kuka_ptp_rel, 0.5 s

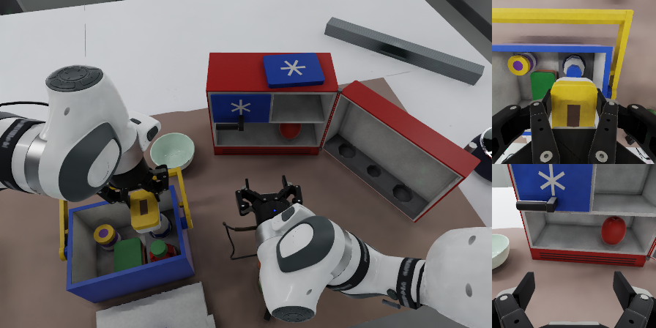R joints 34 -5 7 -143 -106 131 137, 511 -132 164, 93 -13 -34, -14 -99 0, 88. L joints -15 1 -16 -110 0 109 -31, 495 151 211, -1 1 -100, 5 -100 -1, 57. Camera 135 9 834, 54 -13 -83, -23 -97 0

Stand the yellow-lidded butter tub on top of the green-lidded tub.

R: PTP_REL {A1 -3.81, A2 3.26, A3 -3.32, A4 2.67, A5 -2.88, A6 3.95, A7 0.35}
R: GRIP(87.3)
L: PTP_REL {A1 1.47, A2 -7.78, A3 3.01, A4 -9.01, A5 -1.89, A6 1.49, A7 5.66}
L: GRIP(16.0)
